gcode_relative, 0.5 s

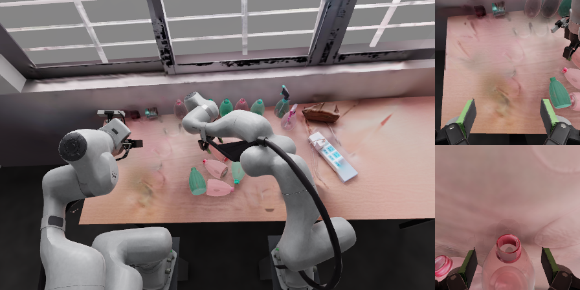R 540 32 25, -34 -32 -89, 69 -72 -1, 88. L 352 358 418, 51 0 -86, 1 -100 0, 87. Camera -107 8 1219, 49 1 -87, -1 -100 -2

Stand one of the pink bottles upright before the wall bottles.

T1 G91 G1 X-2.3 Y-2.0 Z-7.1 A0.0 B0.0 C0.0 S83.2
